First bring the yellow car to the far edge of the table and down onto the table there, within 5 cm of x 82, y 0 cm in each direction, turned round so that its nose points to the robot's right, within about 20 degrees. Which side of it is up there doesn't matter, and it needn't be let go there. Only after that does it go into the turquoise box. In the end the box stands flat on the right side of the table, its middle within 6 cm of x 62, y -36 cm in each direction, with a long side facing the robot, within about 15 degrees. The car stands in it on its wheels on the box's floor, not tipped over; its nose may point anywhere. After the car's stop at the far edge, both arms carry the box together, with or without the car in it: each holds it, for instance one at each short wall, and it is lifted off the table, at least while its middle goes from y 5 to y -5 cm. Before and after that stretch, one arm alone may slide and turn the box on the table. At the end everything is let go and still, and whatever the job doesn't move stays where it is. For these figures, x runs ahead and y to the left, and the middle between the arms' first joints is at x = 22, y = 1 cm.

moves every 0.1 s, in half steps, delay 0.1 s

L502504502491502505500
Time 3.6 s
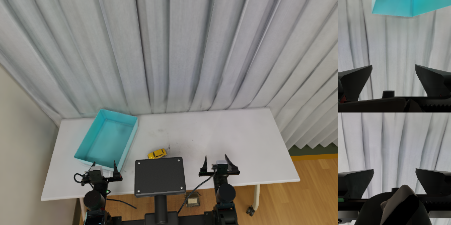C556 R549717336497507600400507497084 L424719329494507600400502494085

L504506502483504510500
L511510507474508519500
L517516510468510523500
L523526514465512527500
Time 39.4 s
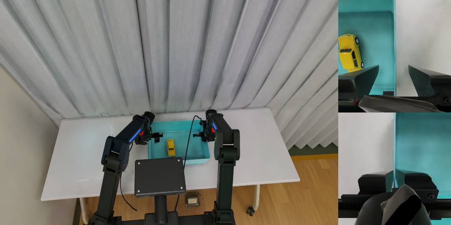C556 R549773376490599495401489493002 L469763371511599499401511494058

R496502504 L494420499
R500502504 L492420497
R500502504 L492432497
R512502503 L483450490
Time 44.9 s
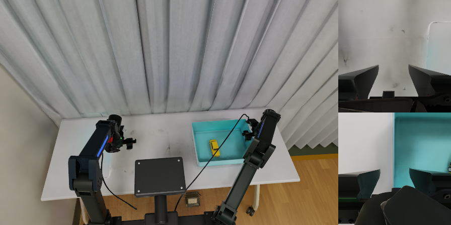C556 R614764376489599496401489490058 L438745351512599500401512494059

R487412465501500486500
R485430454501500486500
R489460467501500488500
R497478486503500492500
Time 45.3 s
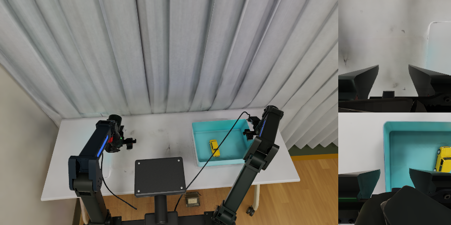C556 R610750368495600495401495490058 L438745351512599500401512494059

R501492492503502494500
R501494494
R504490498
R504492502
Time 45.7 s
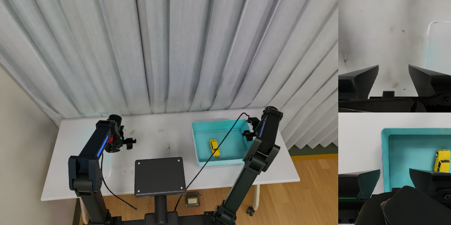C556 R610750367497600496401496490058 L438745351512599500401512494059

R504494502
R504494502
R504494500
R504494500
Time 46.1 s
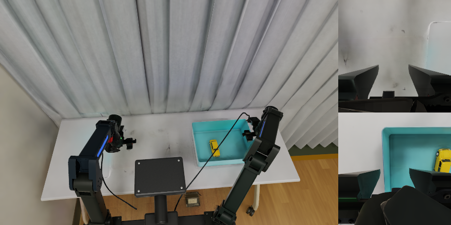C556 R610750367497600496401497490058 L438745351512599500401512494059

R502496500
hold
hold
hold
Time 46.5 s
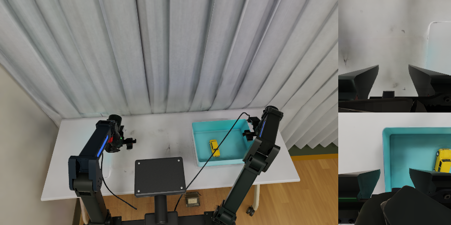C556 R610749367498600497400498490058 L438745351512599500401512494059

hold
hold
hold
hold
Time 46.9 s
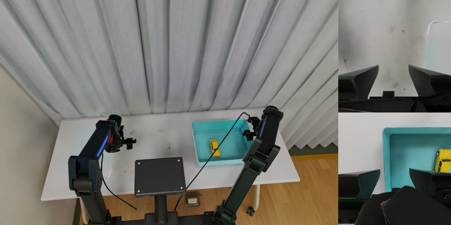C556 R610749367498600497400498490058 L438745351512599500401512494059

hold
hold
hold
hold
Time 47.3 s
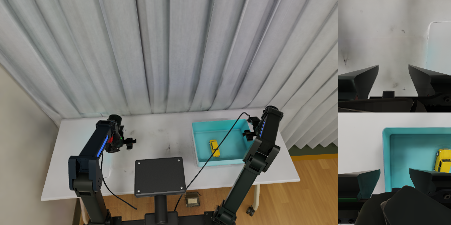C556 R610749367498600497400498490058 L438745351512599500401512494059

hold
hold
hold
hold
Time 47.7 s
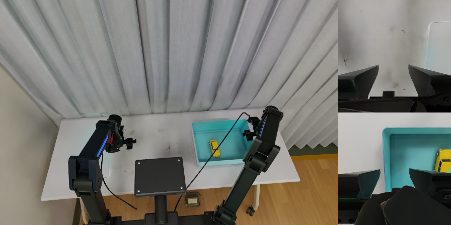C556 R610749367498600497400498490058 L438745351512599500401512494059

done
